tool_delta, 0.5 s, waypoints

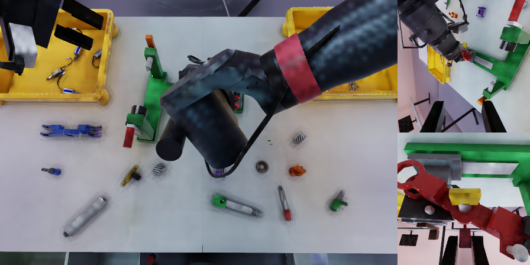R 26 444 273, 8 71 70, -100 2 10, 14. L -181 305 269, 76 65 -4, -65 75 -11, 43. Camera 602, 0 96 29, 100 0 0

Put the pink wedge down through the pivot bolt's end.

R505499504500501500486 L500500500500500500501
